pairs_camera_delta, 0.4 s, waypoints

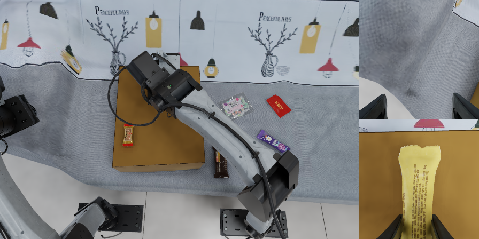R -32 -86 678, 0 -20 98, 100 1 1, 25. L -382 -8 552, -24 -12 96, 88 -45 16, 60. Camera 806, 0 -34 -94

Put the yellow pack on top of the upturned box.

R: position x=-31 y=-6 z=+21 rotation rx=-0.6 ry=-0.4 rz=-2.7 grip=-4 | L: position x=+0 y=+0 z=+0 grip=+1
